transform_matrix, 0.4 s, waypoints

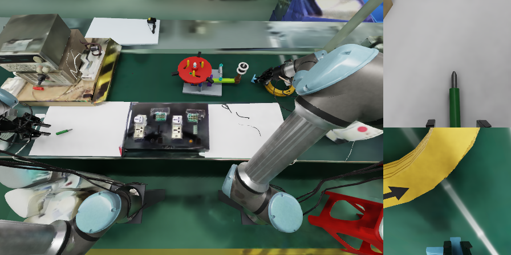R 686 -397 43, 30 55 -78, -88 48 0, 11. L 339 745 63, 13 -36 -92, -94 -35 0, 44. Camera 76 1 753, 38 0 -93, 1 -100 0
right matrix: -0.375 -0.879 0.295 0.686 -0.688 0.477 0.547 -0.397 -0.622 0.002 -0.783 0.043; gripper: 0.011
left matrix: 0.325 -0.936 0.134 0.339 -0.864 -0.351 -0.360 0.745 0.384 0.001 -0.923 0.063; gripper: 0.044

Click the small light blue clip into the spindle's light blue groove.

right matrix: -0.371 -0.879 0.299 0.687 -0.691 0.477 0.543 -0.398 -0.620 -0.005 -0.785 0.048; gripper: 0.000
